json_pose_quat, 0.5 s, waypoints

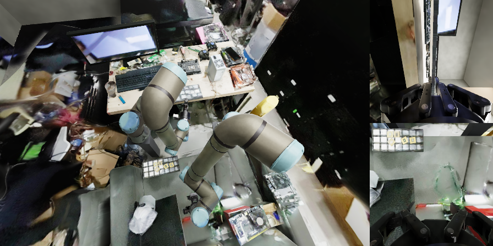R -477 -69 -59, 0 -1 -100, 16 -99 1, 88. L 248 -39 42, 99 -11 0, 0 0 100, 11. Camera -338 11 971, 39 -3 -92, -3 -100 2
{"right": {"position": [-0.477, -0.069, -0.059], "rotation": [0.003, 0.997, 0.083, 0.000], "gripper": 0.088}, "left": {"position": [0.248, -0.039, 0.042], "rotation": [0.527, 0.526, 0.472, 0.471], "gripper": 0.011}}

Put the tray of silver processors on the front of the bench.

{"right": {"position": [-0.477, -0.069, -0.058]}, "left": {"position": [0.248, -0.039, 0.030], "rotation": [0.525, 0.529, 0.470, 0.473], "gripper": 0.000}}
